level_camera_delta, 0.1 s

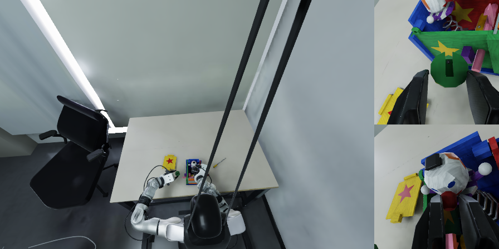R 30 963 428, -27 46 85, 84 54 -3, 12. L -89 958 387, 71 43 55, 36 45 -82, 31. Camera 1094, -1 76 65, 100 2 0

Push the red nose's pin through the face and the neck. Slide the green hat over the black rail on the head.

R500500500500500500488 L497497501515491535485
